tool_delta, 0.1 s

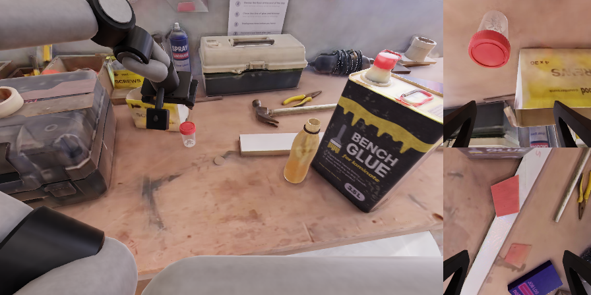R 449 118 407, -20 98 9, -48 -18 86, 89. L -115 320 469, 5 90 43, -99 -1 12, 74. Base. Camera 439, 0 71 70, 100 0 0

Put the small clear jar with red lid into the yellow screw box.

R500500500500500500500 L512490505501501504501 B500500500
